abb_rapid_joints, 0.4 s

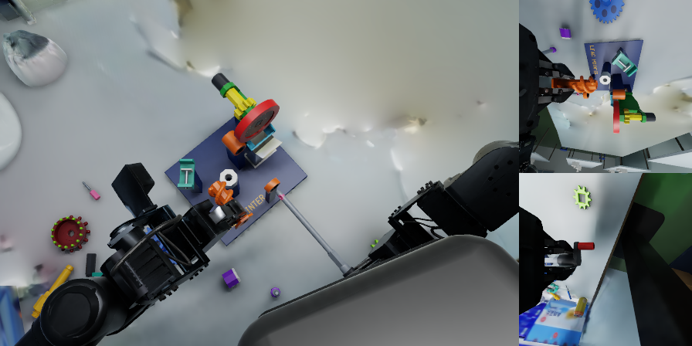R joints -45 -75 96 -133 68 -34 18, 110 -121 143, -20 59 -78, -27 73 62, 23. L joints -12 55 -47 -132 133 13 54, 282 43 206, 20 -58 -79, 23 -76 61, 19. Camera 164 42 907, 23 -9 -97, -36 -93 0
T_ROB_R: MoveAbsJ [-45.1,-75.2,96.4,-133.2,68.3,-34.4,18.1], vmax, fine, tool0;
T_ROB_R: g_MoveTo 23.2;
T_ROB_L: MoveAbsJ [-11.6,54.7,-47.2,-132.4,132.5,12.6,54.3], vmax, fine, tool0;
T_ROB_L: g_MoveTo 18.9;

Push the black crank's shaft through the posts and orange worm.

T_ROB_R: MoveAbsJ [-45.3,-75.2,96.3,-133.2,68.1,-34.6,18.0], vmax, fine, tool0;
T_ROB_R: g_MoveTo 0.0;
T_ROB_L: MoveAbsJ [-14.4,46.8,-48.3,-124.8,130.7,14.6,47.5], vmax, fine, tool0;
T_ROB_L: g_MoveTo 0.0;
